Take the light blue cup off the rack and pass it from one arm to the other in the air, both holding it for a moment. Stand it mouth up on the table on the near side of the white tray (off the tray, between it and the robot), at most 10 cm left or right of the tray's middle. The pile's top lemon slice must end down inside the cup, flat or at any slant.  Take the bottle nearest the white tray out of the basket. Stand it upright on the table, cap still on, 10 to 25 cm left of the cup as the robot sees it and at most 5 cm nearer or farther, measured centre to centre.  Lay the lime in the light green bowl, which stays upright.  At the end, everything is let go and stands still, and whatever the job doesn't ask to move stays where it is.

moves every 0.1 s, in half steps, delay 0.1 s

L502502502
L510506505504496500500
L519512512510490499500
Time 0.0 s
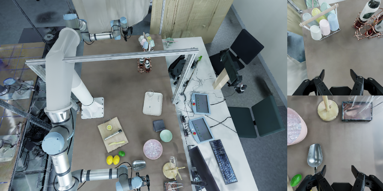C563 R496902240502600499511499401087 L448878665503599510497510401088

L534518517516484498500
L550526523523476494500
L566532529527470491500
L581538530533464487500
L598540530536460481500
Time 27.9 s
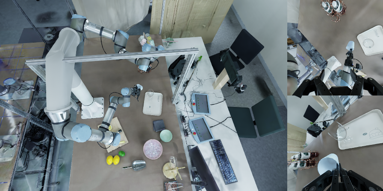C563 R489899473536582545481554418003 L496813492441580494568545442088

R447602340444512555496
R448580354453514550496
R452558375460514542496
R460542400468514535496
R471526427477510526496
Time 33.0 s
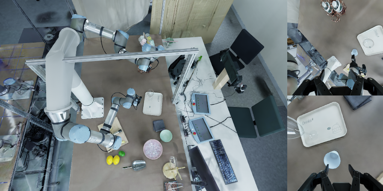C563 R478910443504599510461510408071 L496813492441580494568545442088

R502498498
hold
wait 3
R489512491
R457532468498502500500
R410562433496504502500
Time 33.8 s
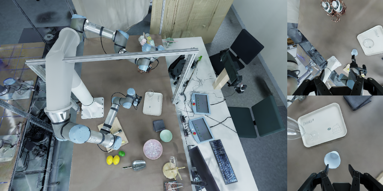C563 R478910443504599510461511409071 L496813492441580494568545442088

R352588391494506503500
R302604346491508505500
R332584369492506503500
R305576340491508505500
R285558316491508505500
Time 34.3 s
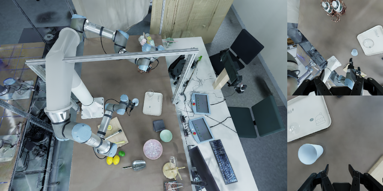C563 R458922427503600507458507409071 L496813492441580494568545442088

R326540348494506503500
R310522327494506503500
R309498316494506503500
R350492353494506501500
R350474347494506501500
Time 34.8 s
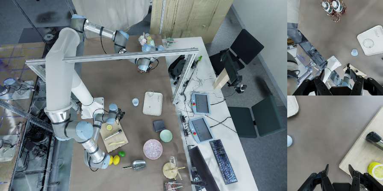C563 R429928401501600503455503411071 L496813492441580494568545442088

R365460356496506502500
R378452367496506502500
R404454394
R437466427
R462478458
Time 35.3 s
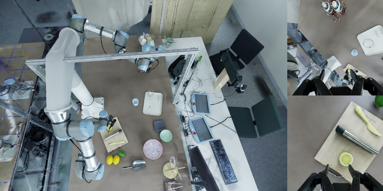C563 R410922381500600500452500412071 L496813492441580494568545442088

R480488478
R489494491
R494498495
R496498500
hold
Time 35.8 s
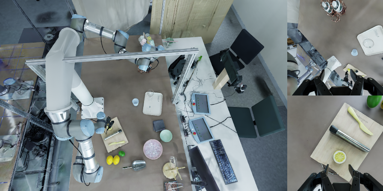C563 R406920377500600500452500413071 L496813492441580494568545442088

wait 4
R507510495
R511520489
R516530483
R518536478
R520540476
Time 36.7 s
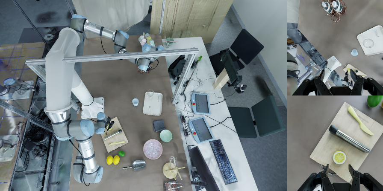C563 R407922376500600500452500412071 L496813492441580494568545442088

R521540474
R516532479
R512528485
R507526491
R505524494
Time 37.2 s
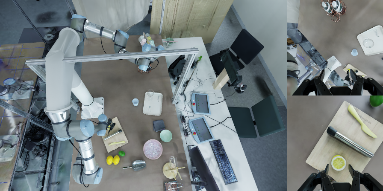C563 R409927373500600500452500412071 L496813492441580494568545442088

R505524494
R502520496
R502514498
R502508500
R502504500
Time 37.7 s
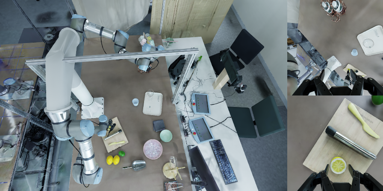C563 R410930372500600500452500412071 L496813492441580494568545442088

R502504500500500500474
R502502500500500500474
R502502500500500500474
hold
R500500500500500500487
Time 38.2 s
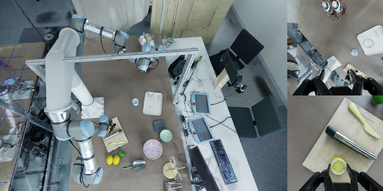C563 R410930373500600500452500412058 L496813492441580494568545442088

R500500498500500500488
R500500498500500500488
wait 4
R500488498
R500476500
R498464500
R498454504
R498450502
R500448502
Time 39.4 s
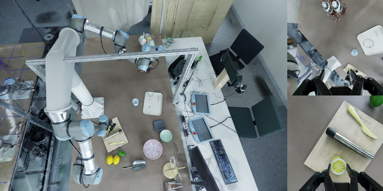C563 R410927372500600500452500413057 L496813492441580494568545442088

R500448502
R500450502
R500462504
R500474504
R500484504
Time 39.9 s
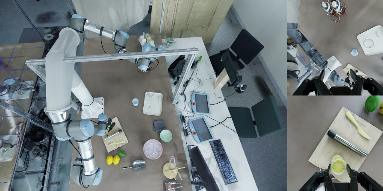C563 R410920372500600500452500413057 L496813492441580494568545442088

R500490502
R500494502
R500496502
hold
hold
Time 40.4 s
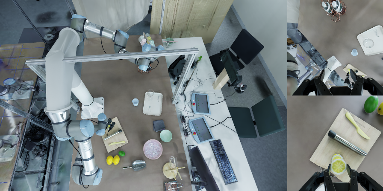C563 R410918372500600500452500412057 L496813492441580494568545442088

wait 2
R503506506
R516516524
R537530552
R564546587
R592552624498500500490
R623552663
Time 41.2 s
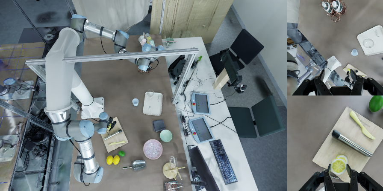C563 R414921378500600500452500412057 L496813492441580494568545442088

R651538696
R627524661
R645502679
R662476695
R631474658
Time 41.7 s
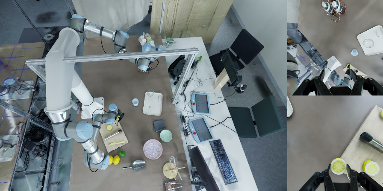C563 R433927403500600500452500412057 L496813492441580494568545442088

R651448678
R662420687
R632430648
R641406657
R638390652
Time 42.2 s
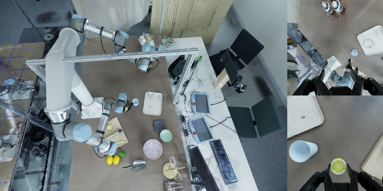C563 R455919429500600499452500412057 L496813492441580494568545442088

R636378648
R622380633
R594400602
R562430566
R536458538
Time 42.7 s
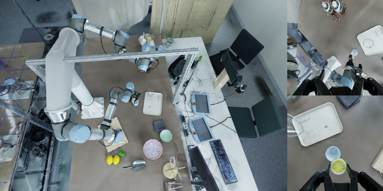C563 R474903449500600499452500412057 L496813492441580494568545442088

R520478520
R509490509
R506496505
hold
hold
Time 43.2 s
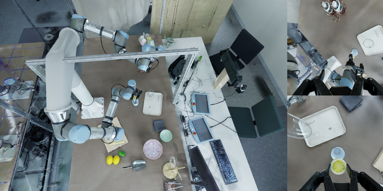C563 R477899453500600499452499412057 L496813492441580494568545442088

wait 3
R502512496
R505524494
R509534493
R511544489
R511548489
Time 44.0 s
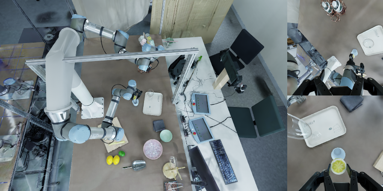C563 R478901453500600500452500412057 L496813492441580494568545442088

R509544491
R509546491
R509546491
R509548491
R509546491
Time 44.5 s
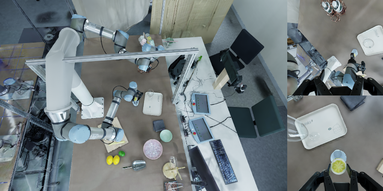C563 R480907452500600500452500412057 L496813492441580494568545442088

R509544491
R509542491
R507536493
R505532494
R502528496
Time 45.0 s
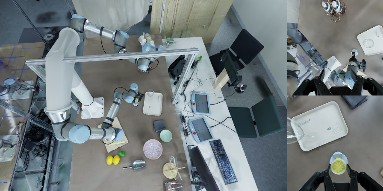C563 R482913451500600500452500412057 L496813492441580494568545442088

R500526496
R498526498
R498522498
R496518498
R496512498500500500514
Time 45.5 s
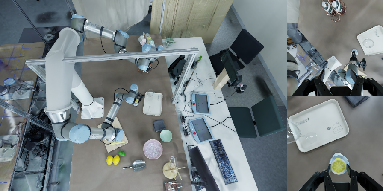C563 R482916450500600500452500412057 L496813492441580494568545442088

R496508498500500500514
R496506498500500500514
R498506498500500500514
R498504498500500500509
hold
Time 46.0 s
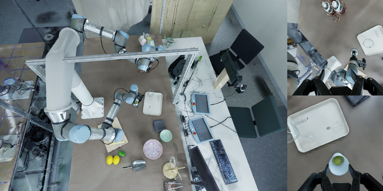C563 R482917450500600500452500413071 L496813492441580494568545442088

hold
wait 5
R500486502
R500474502
R500464502
R502456502
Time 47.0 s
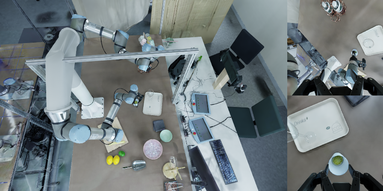C563 R481917450500600499452500413071 L496813492441580494568545442088

R504462502
R504472502
R502482502
R502488502
R502492502
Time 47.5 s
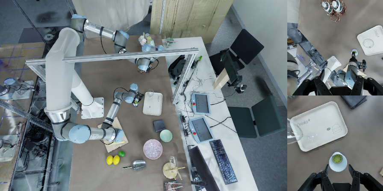C563 R482912450500600499452499413071 L496813492441580494568545442088

R502496502
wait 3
R500504498
R500504498
R500504498
R500504498
R500504498
hold
hold
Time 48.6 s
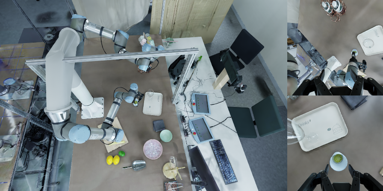C563 R482912450500600500452500412071 L496813492441580494568545442088

hold
R499500488
R500498458500496500500
R499494411500492500500
R496486357500488500500
R489474304500484500500
R477460261500480500500
R462442231500476500500
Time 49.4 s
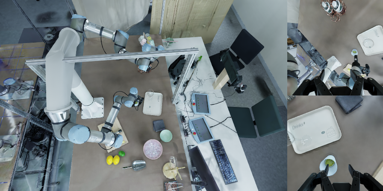C563 R481911435500600499455499410071 L496813492441580494568545442088

R465448288500482500500
R451434280502480500500
R439422281502480500500
R428410276502480500500
R421404285502480500500
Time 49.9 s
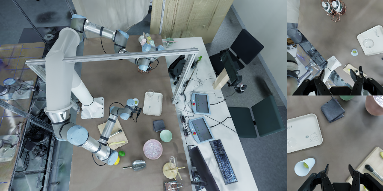C563 R475903399500600499465499406071 L496813492441580494568545442088

R422408315500482500500
R435424361500486500500
R455446411500490500500
R473466449
R486480475
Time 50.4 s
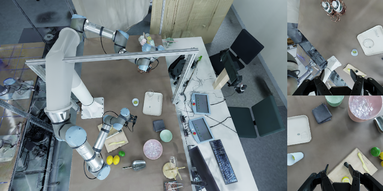C563 R465891374500600500473500404071 L496813492441580494568545442088

R493490489
R498494496
R500496500
hold
hold
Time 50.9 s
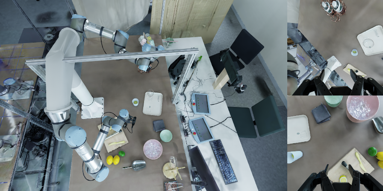C563 R464890371500600500474500403071 L496813492441580494568545442088

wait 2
L502504504498502500500
L508516517496508498500
L518536538490520495500
L530560565485534490500
L541584594479550486500
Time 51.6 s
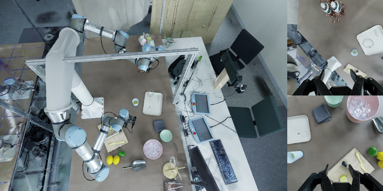C563 R464889372500600500474500403071 L497815493441581495566544439088

L550606622474564483500
L558624644470578481500
L564638665468588479500
L565648681466598479500
L563652693466606479500
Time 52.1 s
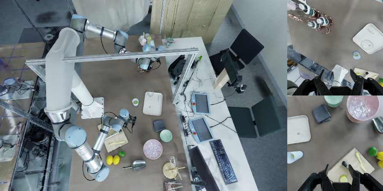C563 R464889372500600500474500403071 L504831511448585502544529415088

L561654699468610479500
L554650702470614479500
L549644700474616479500
L541636695476614482500
L534624686480610482500
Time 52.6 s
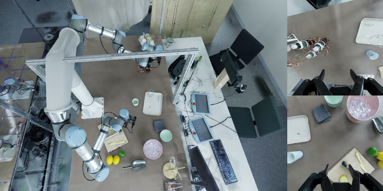C563 R464890372500600500474500403071 L513854540463592513491511401088

L525610673483606484500
L519596659487598485500
L512580640491588487500
L509566617495574489500
L505550595497560492500
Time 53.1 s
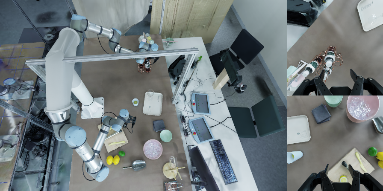C563 R464890372500600500474500403071 L517871565480596521442505419088

L503534569499544494500
L502520544498528496500
L501510528500516498500
L500504516500508498500
L501500510
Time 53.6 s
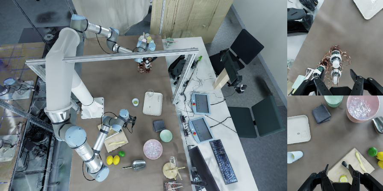C563 R464889372500600500474500403071 L517876574487596523426506433088

L501498506
L502498504
L502498504
hold
hold
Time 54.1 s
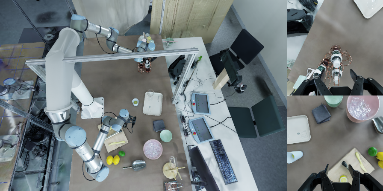C563 R464889372500600500474500403071 L517876575488596523425507434088

hold
hold
hold
L500512500500500500469
L500524500500500500469
L500536500500500500469
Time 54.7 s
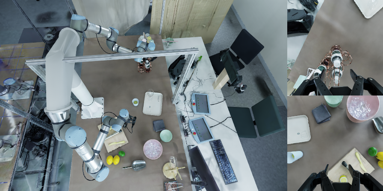C563 R464889372500600500474500403071 L517876575488597523425507434088

L498546500
L498544500500500502480
L496546502500500502486
L496546504500500502490
L493544505500500502490
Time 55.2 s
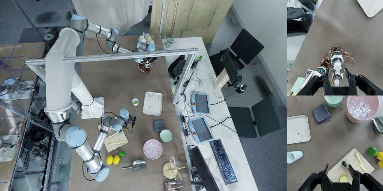C563 R464889372500600500474500403071 L518881576488597523425507434056

L494540503500500500490
L494536503
L496528502
L496524502
L496518500
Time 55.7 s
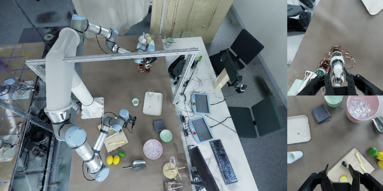C563 R464889372500600500474500403071 L517886577488597523425507434047

L496514500
L496510500500500502466
L496508498500500502466
L498506498500500502466
L498504498
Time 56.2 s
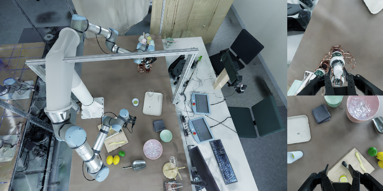C563 R464889372500600500474500403071 L517888577488597523425507434041

L500500498500500500477
L500500498500500500482
L500500498500500500482
L500500498500500500482
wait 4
L500488498
L500476498
L500464498
L500452496
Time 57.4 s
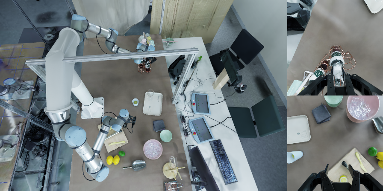C563 R464889372500600500474500403071 L516888577487596523425506434030

L504442498
L506440501
L506438501
L506446499
L504446498
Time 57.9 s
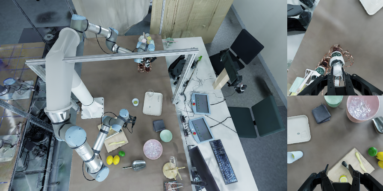C563 R464889372500600500474500403071 L516882577487596524425506434030

L504446498
L504444498
L504440498
L506440499
L506438501
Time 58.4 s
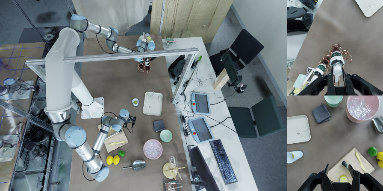C563 R464889372500600500474500403071 L516875577487596524425506434030

L506438501
L504446500
L504446498
L504446498
L504442498
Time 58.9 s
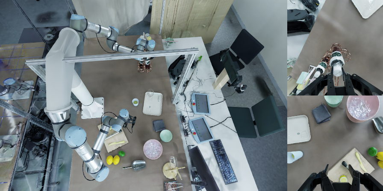C563 R464889372500600500474500403071 L516868577487596524425506434030

L504440498
L504440500
L504438500
L504438500
L504446500
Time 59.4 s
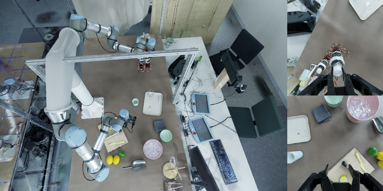C563 R464889372500600500474500403071 L516861577487596524425506434030

L504446500
L504446498
L504442498
L504440498
L504440500
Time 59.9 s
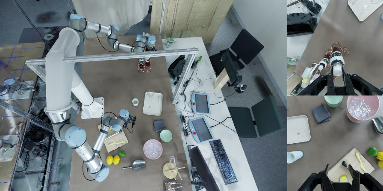C563 R464889372500600500474500403071 L516854577487596523425506434030

L504440500
L504438500
L504446500
L504458500
L504470500
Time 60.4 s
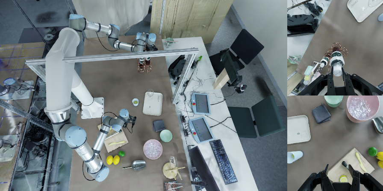C563 R464889372500600500474500403071 L516847577487596523425506434030

L502478498
L502484498
L502486498
L502492500
L502496500
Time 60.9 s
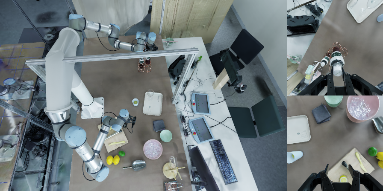C563 R464889372500600500474500403071 L517844577488596523425506434030

hold
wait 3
L496516476
L483550412502500502490
L458600319502500504490
L421648221503502506490
